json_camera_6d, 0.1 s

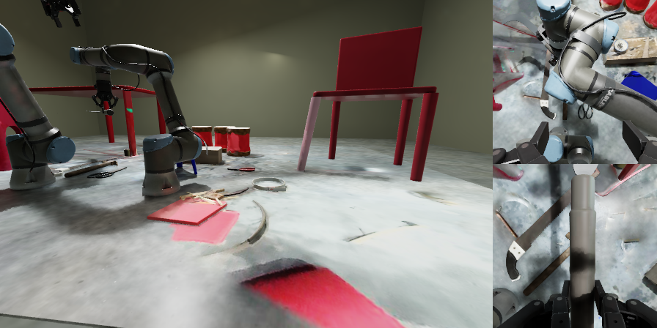R -849 -319 1317, -3 98 22, 79 -11 61, 32. L -811 -627 993, 4 83 56, 99 2 -11, 88. Camera 312, 1 -98 -21
{"right": {"position": [-0.849, -0.319, 1.317], "rotation": [-0.618, -0.191, 0.762, 0.785, -0.108, 0.610], "gripper": 0.032}, "left": {"position": [-0.811, -0.627, 0.993], "rotation": [0.104, -0.564, 0.819, 0.994, 0.025, -0.109], "gripper": 0.088}}

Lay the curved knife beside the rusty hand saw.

{"right": {"position": [-0.961, -0.234, 1.321], "rotation": [-0.490, -0.204, 0.848, 0.871, -0.071, 0.486], "gripper": 0.000}, "left": {"position": [-0.811, -0.627, 0.993], "rotation": [0.104, -0.564, 0.819, 0.994, 0.024, -0.109], "gripper": 0.088}}
